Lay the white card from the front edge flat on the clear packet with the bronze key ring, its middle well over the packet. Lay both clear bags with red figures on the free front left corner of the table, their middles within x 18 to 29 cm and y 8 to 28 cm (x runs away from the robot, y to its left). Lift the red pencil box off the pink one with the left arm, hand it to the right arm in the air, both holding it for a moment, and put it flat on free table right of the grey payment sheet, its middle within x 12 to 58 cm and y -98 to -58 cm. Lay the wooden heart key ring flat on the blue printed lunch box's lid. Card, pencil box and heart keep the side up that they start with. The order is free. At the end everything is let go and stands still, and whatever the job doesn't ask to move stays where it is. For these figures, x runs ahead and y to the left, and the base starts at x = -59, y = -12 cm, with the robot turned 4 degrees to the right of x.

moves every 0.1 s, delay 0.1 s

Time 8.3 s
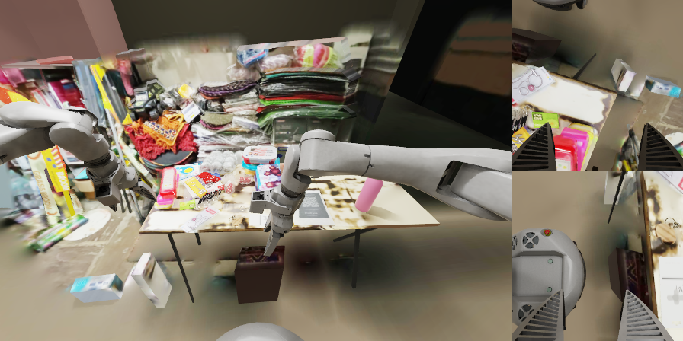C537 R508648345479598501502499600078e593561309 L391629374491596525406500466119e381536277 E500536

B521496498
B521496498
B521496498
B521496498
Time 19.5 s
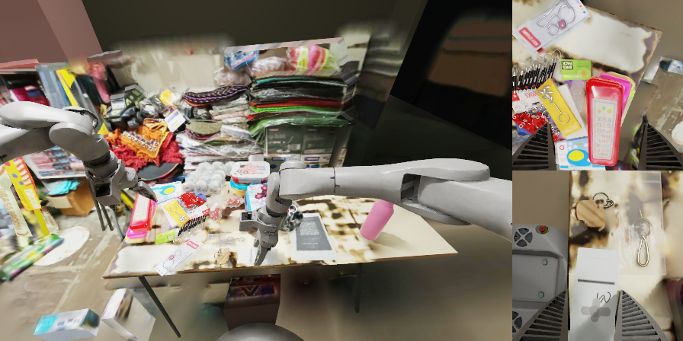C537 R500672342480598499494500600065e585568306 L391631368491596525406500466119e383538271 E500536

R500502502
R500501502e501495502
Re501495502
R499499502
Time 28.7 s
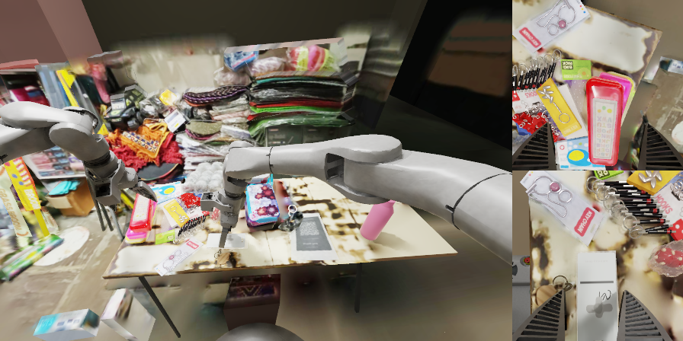C537 R468661355478598505511498599074e550563311 L391631368491596525406500466119e383538271 E500536

R510498472499523499500
R513507464497523499500
R512508463497523499500
R510501470499524499500
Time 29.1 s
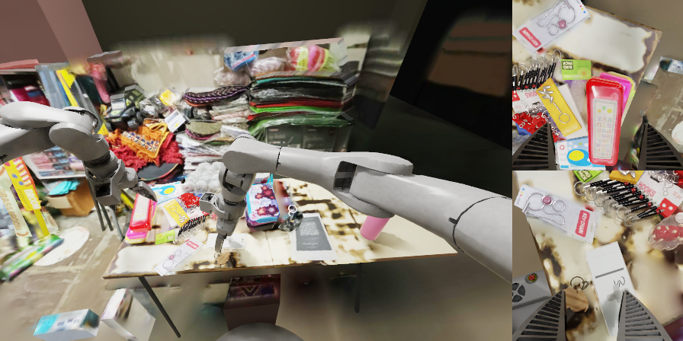C537 R469661346480597509536499593074e553570308 L391631368491596525406500466119e383538271 E500536

R511500469499525499500e515525488
R511500471498522498500e518517492
R512499477499520498500e519509497
R512500486499513498500e514504499
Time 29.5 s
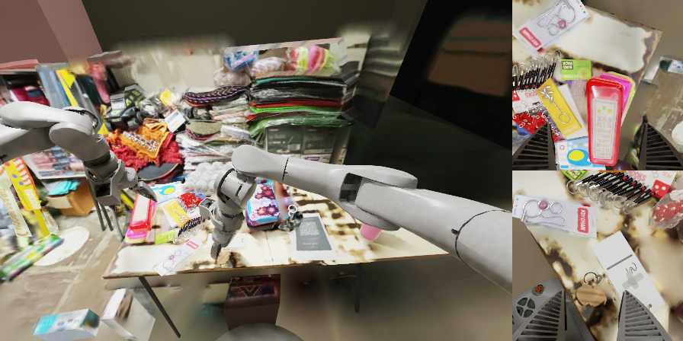C537 R471661338483598513556499583074e556574306 L391631368491596525406500466119e383538271 E500536

R505500497500504499500
hold
R500500497
R500500498
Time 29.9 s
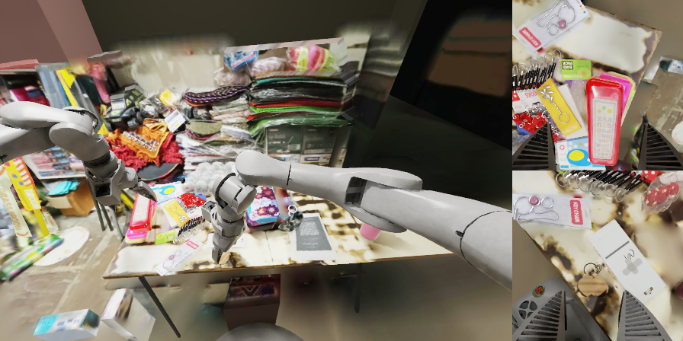C537 R472661338484598514558498581074e558574306 L391631368491596525406500466119e383538271 E500536

R500500498
hold
hold
hold
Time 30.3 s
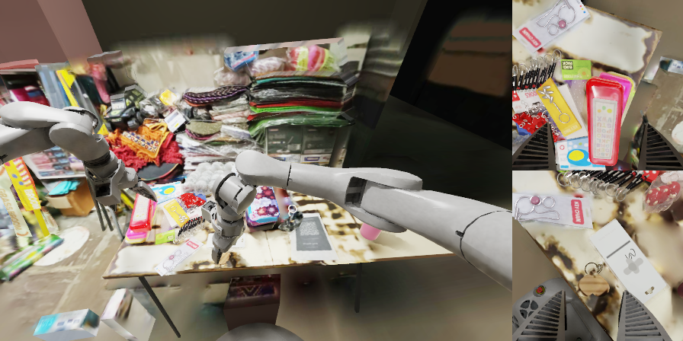C537 R472661338484598513558499581074e558574306 L391631368491596525406500466119e383538271 E500536

hold
R498505501499500500496
R496509502
R496511502500499500500
R497509500e502489507
R499509500e505485510
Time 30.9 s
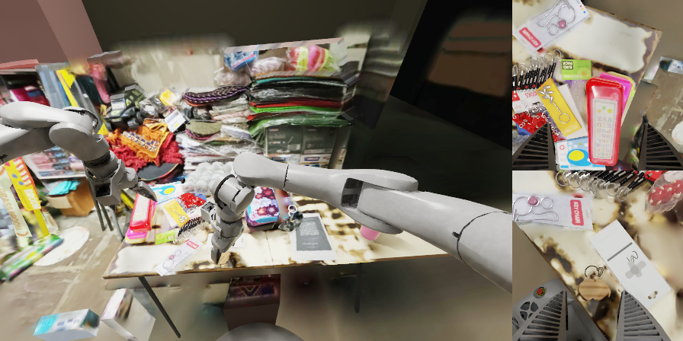C537 R471666336484598511557500582071e557574307 L391631368491596525406500466119e383538271 E500536

R496501510
R497503507
R498505505e501490506
R498505503501499500500e502488507
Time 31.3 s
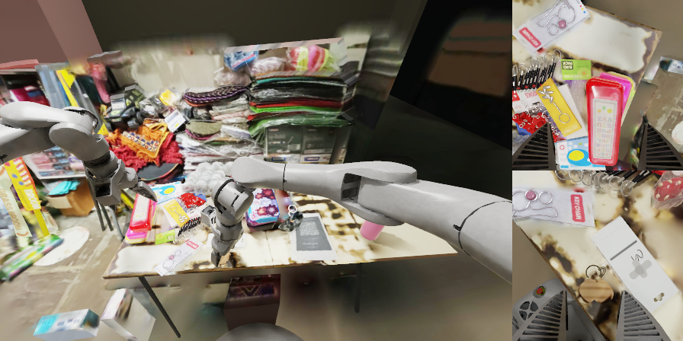C537 R471669337484598511557500582071e557571308 L391631368491596525406500466119e383538271 E500536

R496499507
R497501505
R499503504
R499504503e500494504
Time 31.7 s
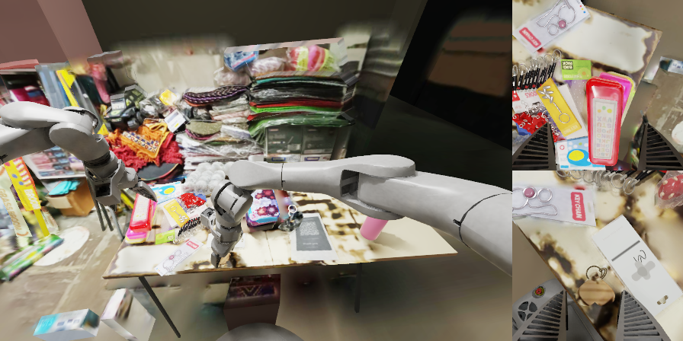C537 R470669338484598512557500582071e557568309 L391631368491596525406500466119e383538271 E500536

R499504503e501493504
R497499505
R498500502
R499501502
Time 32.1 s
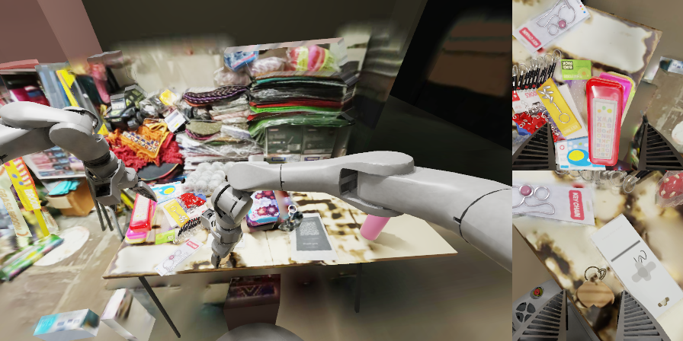C537 R470671338484598512557499582071e557567310 L391631368491596525406500466119e383538271 E500536

R499502502
R499502502
R499503502
R500503502
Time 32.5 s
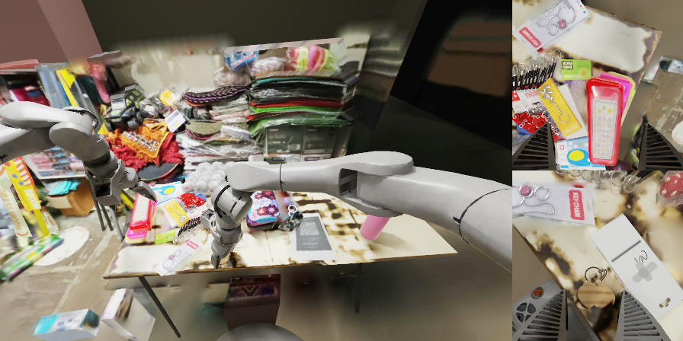C537 R470671339484598512557499582071e557567310 L391631368491596525406500466119e383538271 E500536

R500503501e501497502
R500504501e501496502
R498500503
R498499502
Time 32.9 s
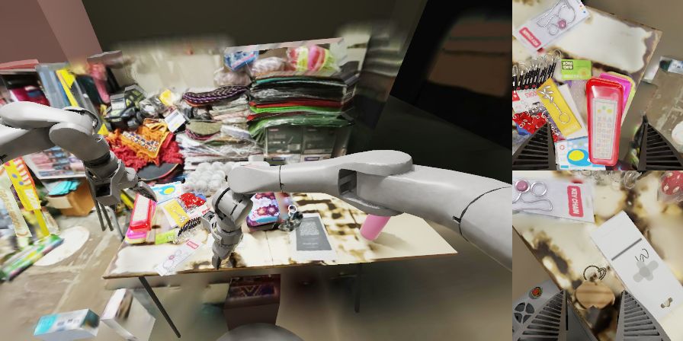C537 R470673338484598512557499582071e557567310 L391631368491596525406500466119e383538271 E500536

R498501502
R499501502
R499501502
R499500502
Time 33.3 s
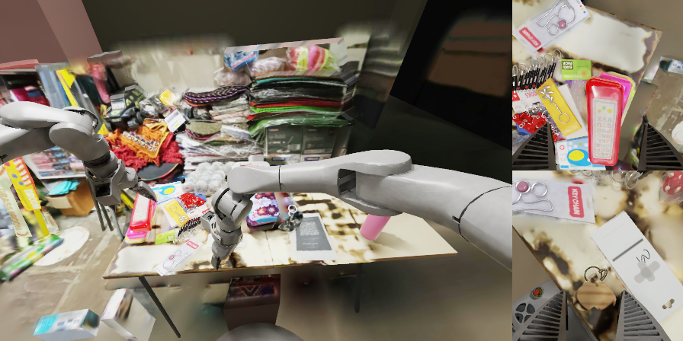C537 R470673338484598512557499582071e557567310 L391631368491596525406500466119e383538271 E500536

R500500502
R500500502
R500500502
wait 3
R500500501500500500495
R500500501500500500495
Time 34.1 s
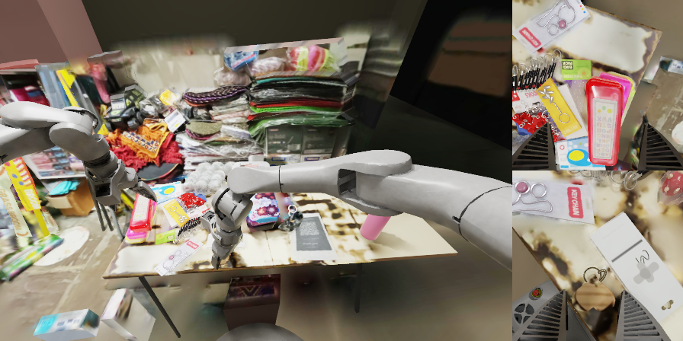C537 R470673339483598512557499582068e557567310 L391631368491596525406500466119e383538271 E500536

R500500501500500500492
R500500500500500500492
R500500499500500500492
R500500500500500500492
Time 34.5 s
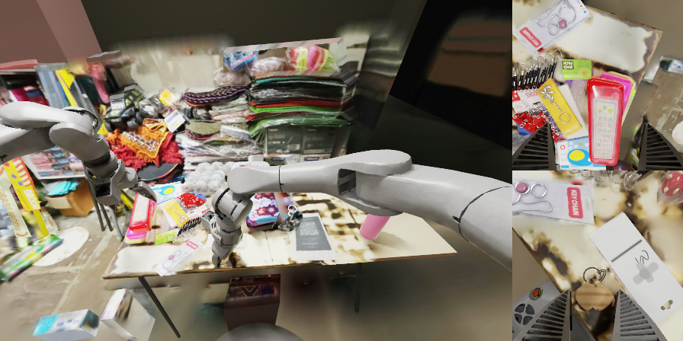C537 R469673339483598512557499582056e557567310 L391631368491596525406500466119e383538271 E500536

R501500500500500500492
R501500500500500500495
R500500500500500500495
R500492501500500500506
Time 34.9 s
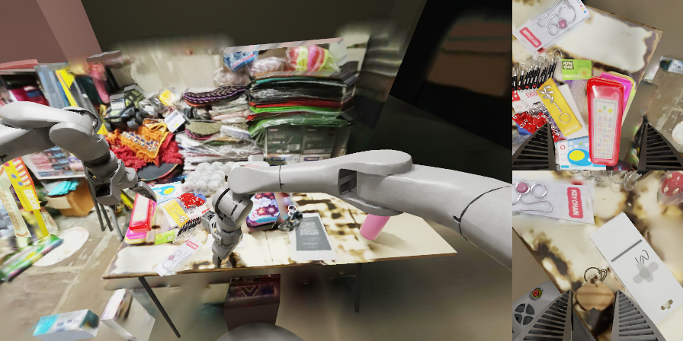C537 R470673339483598512557499582055e558566311 L391631368491596525406500466119e383538271 E500536

R501484501
R502472503
R504465506
R504469507
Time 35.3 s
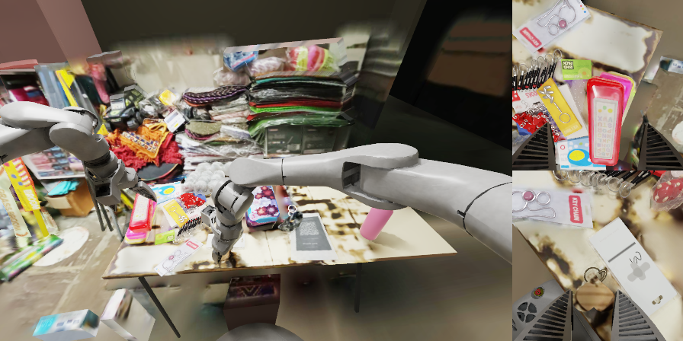C537 R470664340483598512557499582055e559563312 L391631368491596525406500466119e383538271 E500536

R504477505
R502488502
R500495501e501491503
R499498499e500493503
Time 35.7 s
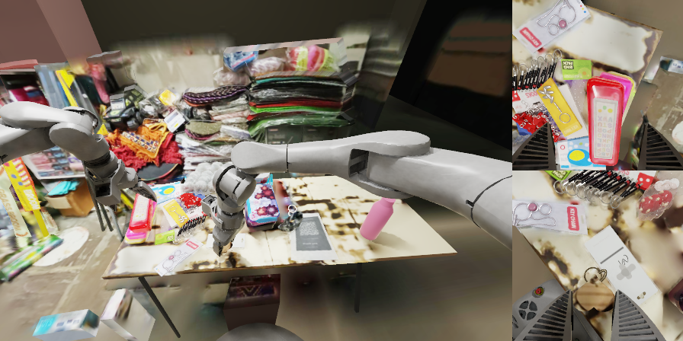C537 R472658342484598513557499582055e560559314 L391631368491596525406500466119e383538271 E500536

R497497499
R498499497
R498499496
R498500498
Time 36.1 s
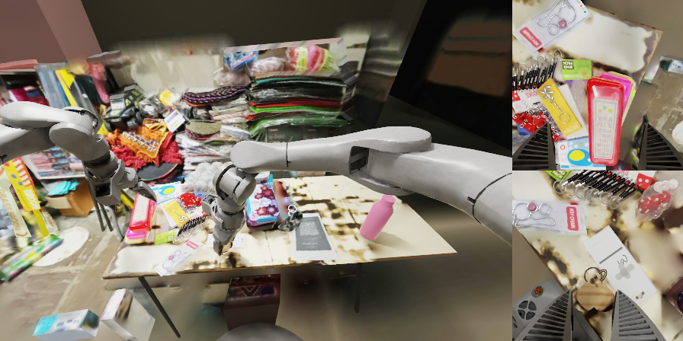C537 R472658341484598512557499582055e560558314 L391631368491596525406500466119e383538271 E500536

R499500500
hold
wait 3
R504495505500499500500
R508489510
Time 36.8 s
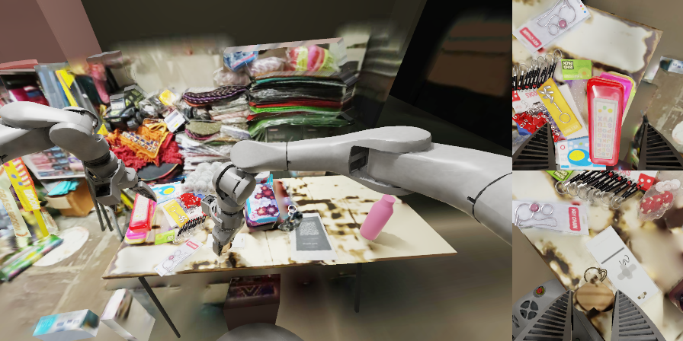C537 R472657341483598511556500583055e561555315 L391631368491596525406500466119e383538271 E500536

R516478523501496499500
R521471531501495499500
R528467539501495500500
R532467543501494500500e514465508
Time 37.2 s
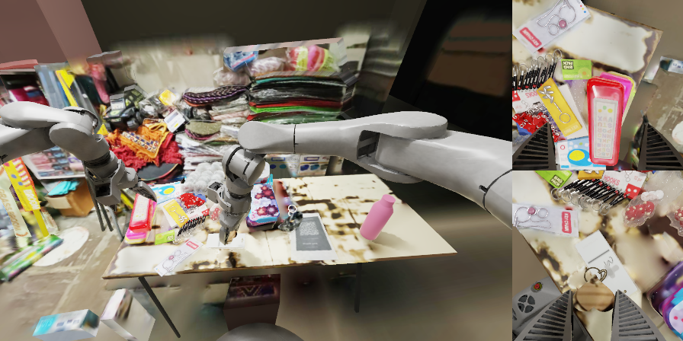C537 R478647351482598510551500586055e564549317 L391631368491596525406500466119e383538271 E500536

R536474547501494499500e512465506
R536477553502494499500
R538488551501495499500
R537495549500495499500
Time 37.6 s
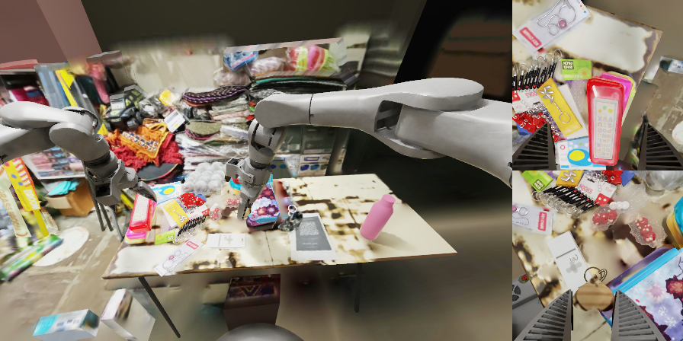C537 R495640372482598508542500591055e568539319 L391631368491596525406500466119e383538271 E500536

R532500548501495500500
R527502546501495501500
R515512527
R504520511
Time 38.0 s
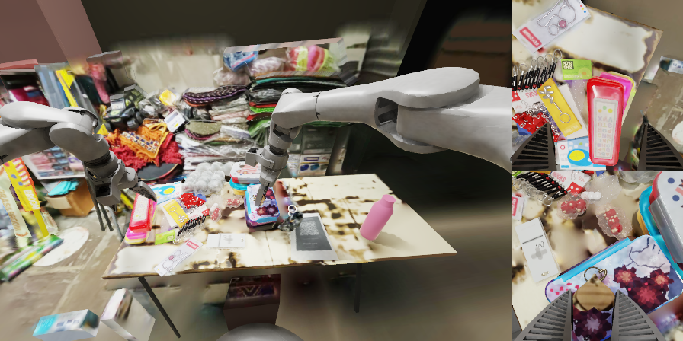C537 R504642386480598508537500593055e567538319 L391631368491596525406500466119e383538271 E500536

R501523499
R502517499
R501510500
R502506500
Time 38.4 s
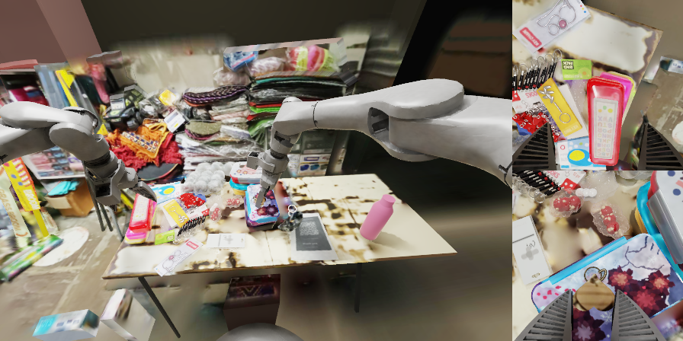C537 R504647386480598508537500593055e566541318 L391631368491596525406500466119e383538271 E500536

R502504500
R502504501
R502504501
R502503500
R501502500
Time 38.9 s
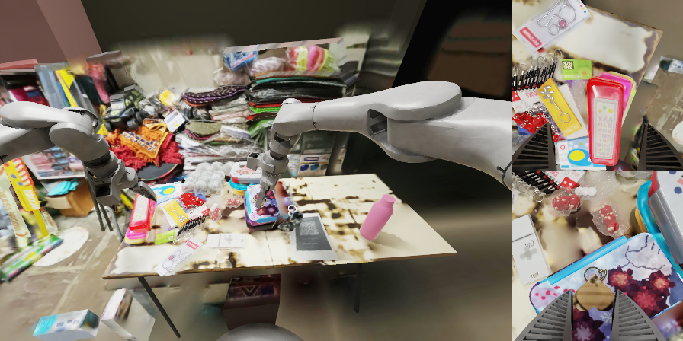C537 R504648386480598508537500593055e566541318 L391631368491596525406500466119e383538271 E500536

R501502500
hold
hold
hold
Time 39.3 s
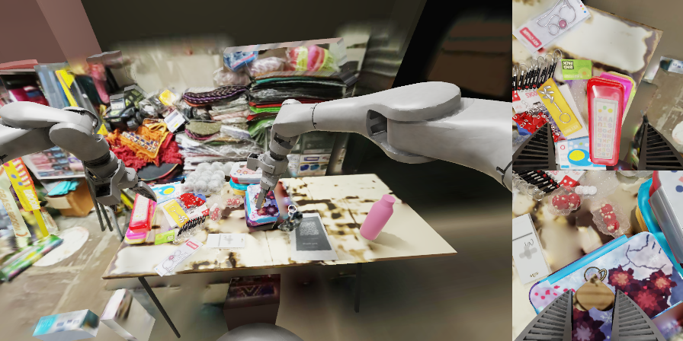C537 R504648386481598508537500593055e566542318 L391631368491596525406500466119e383538271 E500536

hold
R501500500500500500530
R500500500500500500530
R500500500500500500518
hold
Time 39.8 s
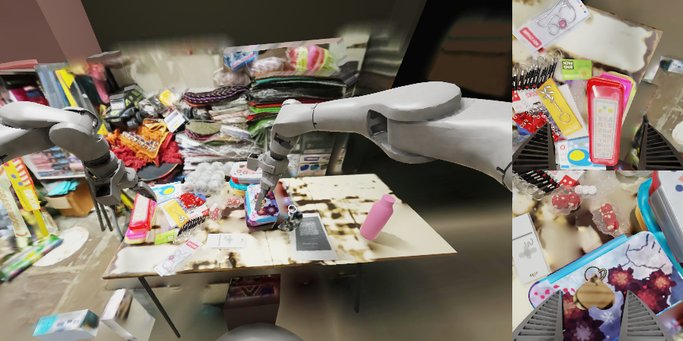C537 R504648386481598508537500593083e566542318 L391631368491596525406500466119e383538271 E500536

hold
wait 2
R500490500 L499504500
R500480500 L498508501
R493467492500492502500 L495515502
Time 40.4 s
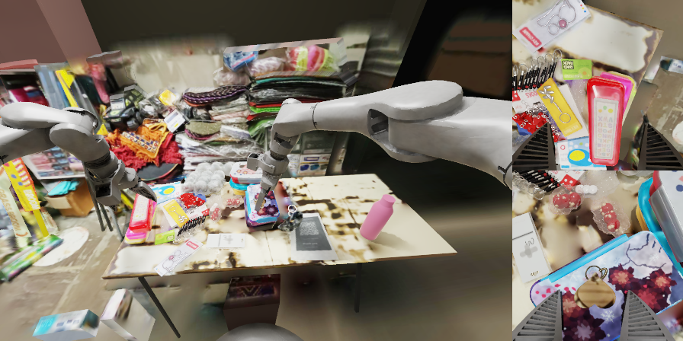C537 R504644385481598507534500594083e569538318 L391633368491596526406500465119e383538272 E500536

R485460481500483505500 L494520502
R482466478500477507500 L493526502500499501500e502502504
R481474476500475508500 L493530502e502504506
R480478474500474508500 L492522507
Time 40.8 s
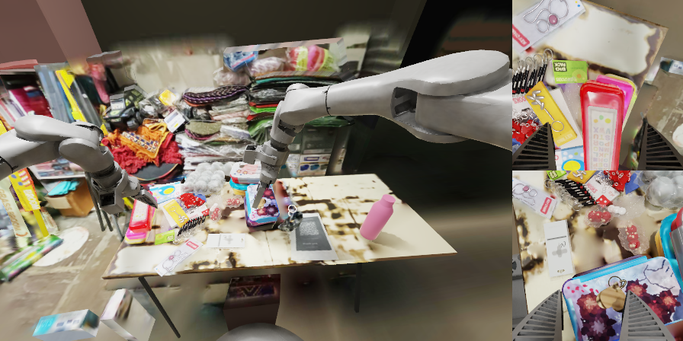C537 R498634376472596500507502600083e575532318 L388642369490596525406499465119e383540273 E500536

R480479473500474508500e513498498 L495522506
R480479472499474508500e509502499 L498522504
R480483469498474508500 L499520503
R480484471499475508500 L499519503
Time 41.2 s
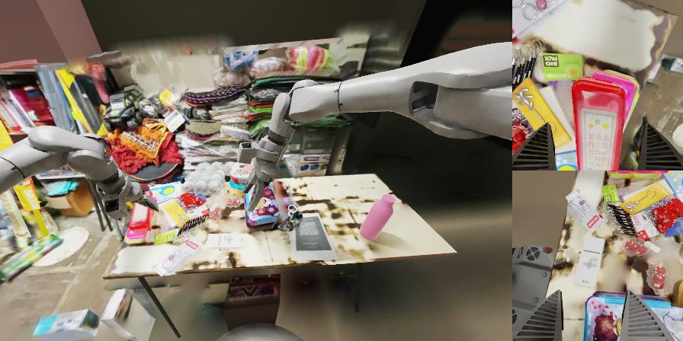C537 R490626364464592487469502595083e578530318 L386650372490596526406499465119e385543275 E500536

R482485474499477507500 L499518503
R487489481499483505500 L500515502
R490493487499489503500 L500511502
R495497493499495502500 L499506501
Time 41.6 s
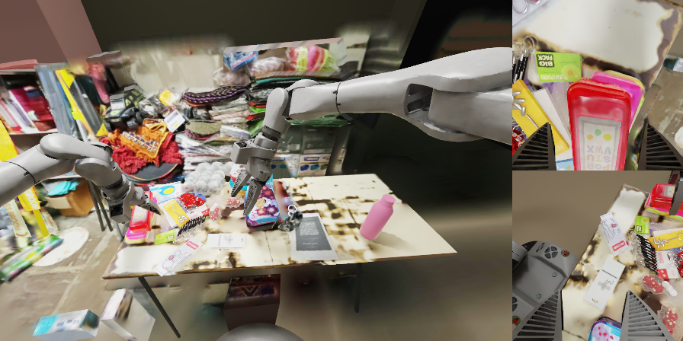C537 R485621356462589477446499584083e577532318 L386656373490596526406499465119e386546277 E500536

R498499498 L499503500
R500500499
hold
hold
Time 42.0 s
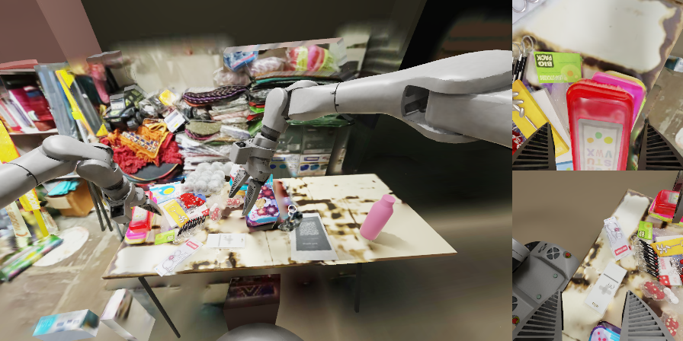C537 R484621356461589476445499584083e577532318 L386657373490596526406499465119e386546277 E500536

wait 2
L500500500500499500492
L500500500500499500492
L501500500500500499484
L501500500500500499484
L500500499499500500484
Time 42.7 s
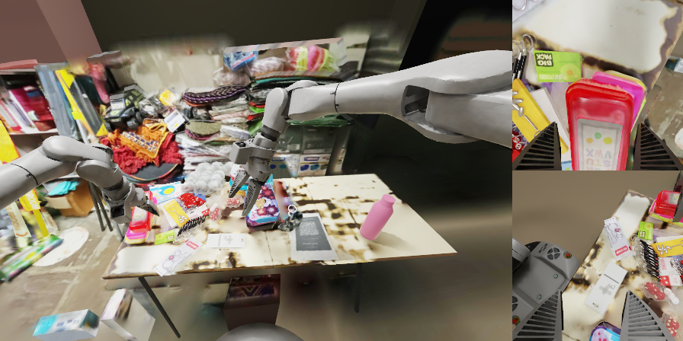C537 R484621356461589476445499584083e577532318 L386657373490596526407500464095e386546277 E500536

L500500500499500500484
L502499501500500500484
L501500500500500500484
L500500500500500500492
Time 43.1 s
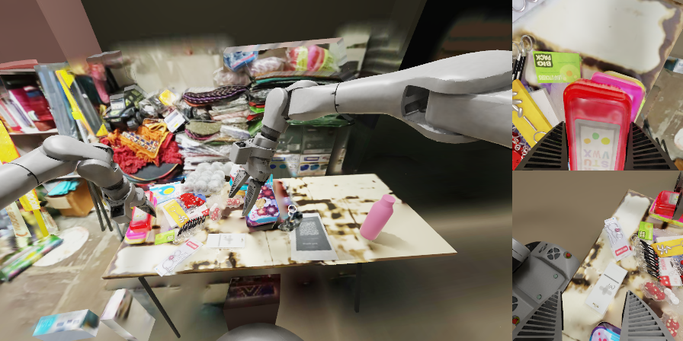C537 R484621356461589476445499584083e577532318 L386657372490596525407499464082e386546278 E500536

L500500501500500500492
L500493501500500500492
L501485501
L506475498
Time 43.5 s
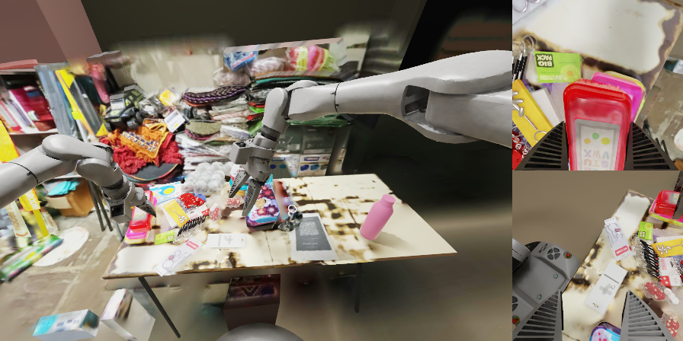C537 R484621356461589476445499584083e577532318 L387653372490596525407500464082e386545277 E500536

L512470496
L511476497
L509483499
L504491500
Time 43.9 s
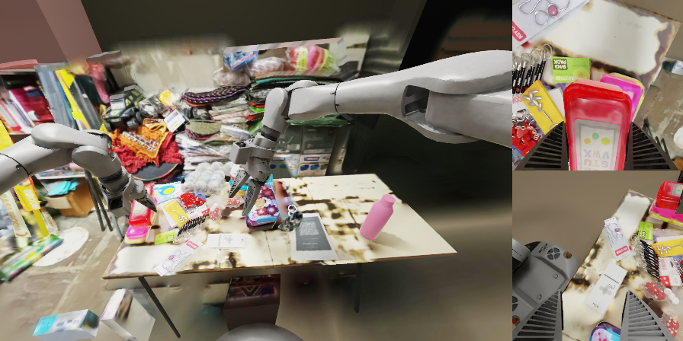C537 R484621356461589476445499584083e577532318 L391645371490596525407499464082e385542275 E500536

L501496501
L500498501
L500498501
hold
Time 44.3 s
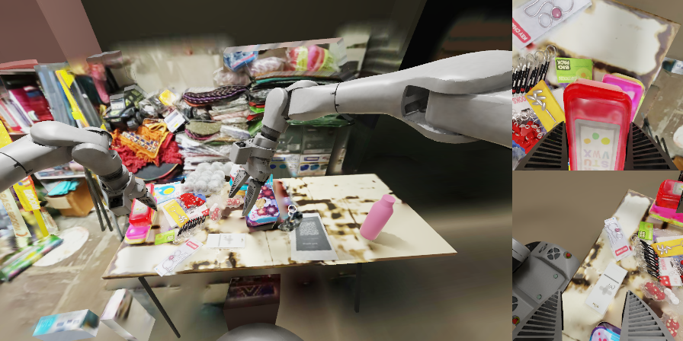C537 R484621356461589476445499584083e577532318 L391644371490596525407499464082e384542274 E500536

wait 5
R500500500500500500537 L509499497500505500490
R500500500500500500537 L517499494500510500490
R500500501500500500520 L526499488500515500490
L531499485499518501490
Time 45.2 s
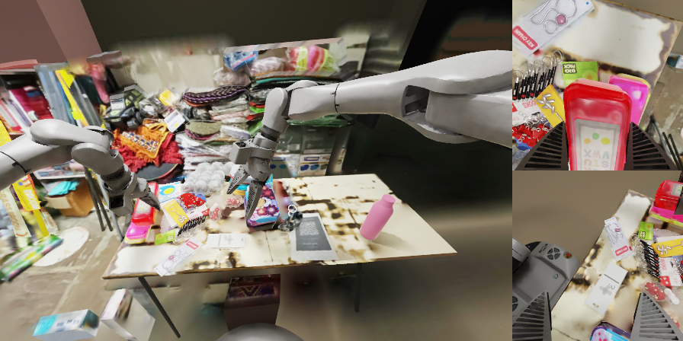C537 R484621355461589475445499584118e577532318 L398643369494596527403500476082e384541273 E500536

Re499491500 L538499481499522501490
Re498489500 L544498480500525500490
R498495504 L546499477499526501490
R500498502 L546499477499527501490
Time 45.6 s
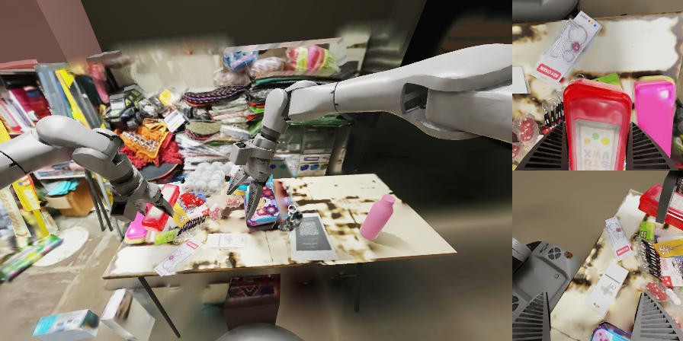C537 R484621355461589475445499583118e576530318 L416641362502596528400500508082e383541272 E500536

L548498479499527500490
L548499477499526500490
L549498478499527500490e503491510
L549498478499527501490e503479514
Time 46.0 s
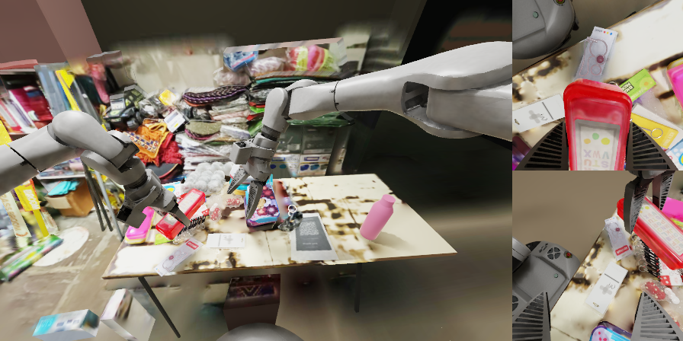C537 R484621356461589475445499584118e576529318 L439642351514597522413501550082e384539275 E500536

Re498491500 L545487488502526501490
Re498490500 L545484492503525500490
R498497501 L541488490502522500490
L535489491502519500490
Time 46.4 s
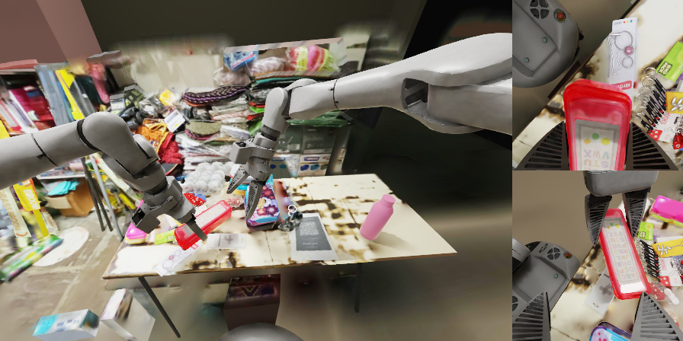C537 R484620355461589475445499583118e576528318 L455639345520596518432500573082e386534280 E500536

R501502500 L527493493501516500490
R501502501 L522496493500513500490
R501501500 L512497496500507501490
Re499494500 L503499499e502494504
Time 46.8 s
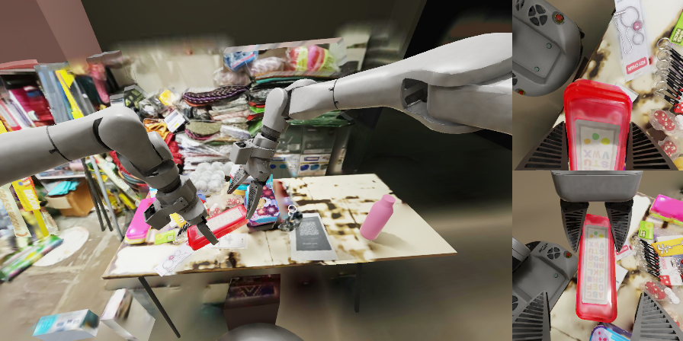C537 R485621356461589476445499584118e576527318 L464637342523596515446500584082e388532284 E500536

hold
R499498501 L500498502
hold
hold
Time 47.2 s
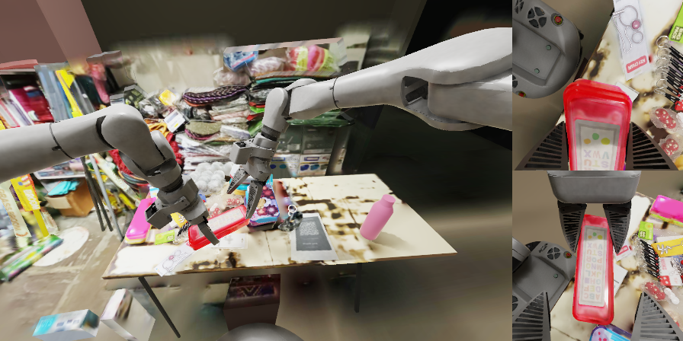C537 R484621356461589476445499584118e575526318 L464637343522596515446499584082e388531285 E500536

hold
hold
hold
hold
